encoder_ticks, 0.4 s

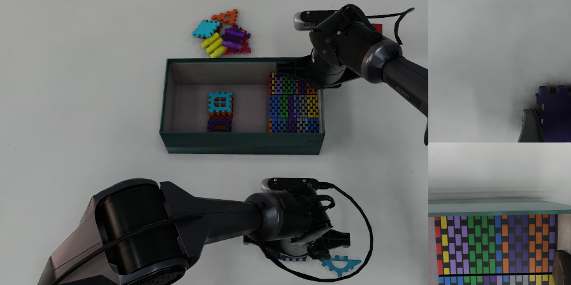R joints 30 130 -101 -13 54 38, 448 -91 77, 24 -1 -97, -1 -100 0, 2. L joints -66 125 -72 2 41 -67, 156 -36 13, 0 0 -100, -1 -100 0, 47. Camera -12 24 856, 40 9 -91, 3 -100 -8
2389,3528,894,1896,2658,2477,2,1301,3468,1230,2073,2510,1291,47

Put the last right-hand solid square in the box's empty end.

2389,3528,894,1896,2658,2477,0,1308,3420,1216,2070,2572,1300,35
